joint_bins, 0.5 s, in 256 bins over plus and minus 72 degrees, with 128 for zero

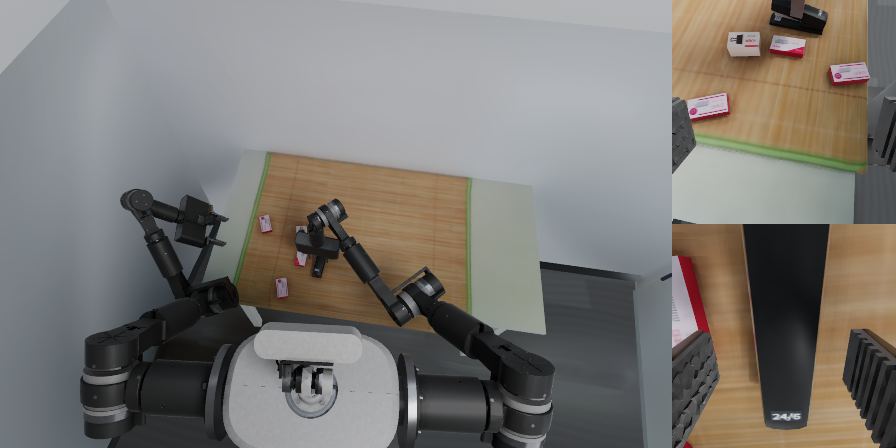R joints -51 113 58 -57 2 99 49, 496 40 62, 6 -1 -100, -18 -98 0, 53. L joints -122 -99 71 -109 -40 134 66, 498 345 220, 7 -70 -71, -100 -9 0, 80. Camera -83 -45 1383, 47 2 -88, 5 -100 0

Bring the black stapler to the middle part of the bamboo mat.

128 126 122 138 133 117 131 148 128 128 128 128 128 128 128 255
